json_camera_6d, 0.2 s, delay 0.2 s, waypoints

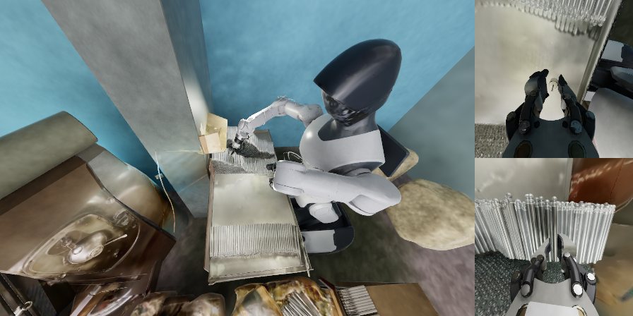R -51 -31 1105, -46 77 45, -85 -24 -46, 12. L 263 178 1054, -8 31 95, 97 -19 14, 17. Camera 1009, -1 -64 -77
{"right": {"position": [-0.051, -0.031, 1.105], "rotation": [0.244, 0.597, -0.765, -0.854, -0.243, -0.461], "gripper": 0.012}, "left": {"position": [0.263, 0.178, 1.054], "rotation": [-0.223, -0.931, 0.289, 0.972, -0.189, 0.141], "gripper": 0.017}}

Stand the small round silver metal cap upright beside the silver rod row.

{"right": {"position": [-0.051, -0.032, 1.105], "rotation": [0.242, 0.592, -0.769, -0.854, -0.246, -0.458], "gripper": 0.010}, "left": {"position": [0.241, 0.207, 1.005], "rotation": [-0.215, -0.931, 0.294, 0.973, -0.177, 0.149], "gripper": 0.006}}
